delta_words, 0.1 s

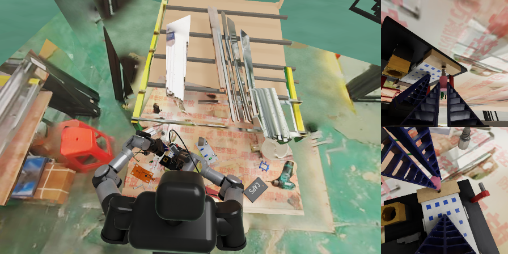R -96 1349 410, -46 75 46, 71 0 71, 0. L -146 1315 436, 48 87 13, -26 0 97, 13. Camera 1379, 1 91 42, 100 -1 0

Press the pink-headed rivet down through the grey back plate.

R right 5 down 6 near 3 tipnear 1 tipright 1 L right 2 up 4 away 1 tipaway 0 close 13
